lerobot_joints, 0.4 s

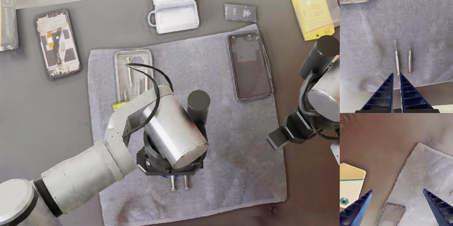R joints -41 -58 37 -100 -68 91 107, 338 -263 105, -13 1 -99, -40 91 6, 103. L joints -60 16 -58 -76 56 92 32, 304 -4 43, -9 0 -100, -13 -99 1, 14. Camera 155 20 1117, 25 -4 -97, -15 -99 0
{"right_j1.pos": -41.3, "right_j2.pos": -58.0, "right_j3.pos": 36.8, "right_j4.pos": -100.3, "right_j5.pos": -67.9, "right_j6.pos": 91.5, "right_j7.pos": 107.1, "right_grip.pos": 99, "left_j1.pos": -59.8, "left_j2.pos": 15.8, "left_j3.pos": -58.4, "left_j4.pos": -76.2, "left_j5.pos": 55.6, "left_j6.pos": 92.1, "left_j7.pos": 31.7, "left_grip.pos": 14}

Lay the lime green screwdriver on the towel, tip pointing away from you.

{"right_j1.pos": -41.3, "right_j2.pos": -58.0, "right_j3.pos": 36.8, "right_j4.pos": -100.3, "right_j5.pos": -67.9, "right_j6.pos": 91.5, "right_j7.pos": 107.1, "right_grip.pos": 100, "left_j1.pos": -65.5, "left_j2.pos": 23.5, "left_j3.pos": -58.7, "left_j4.pos": -73.3, "left_j5.pos": 60.9, "left_j6.pos": 84.0, "left_j7.pos": 76.1, "left_grip.pos": 23}
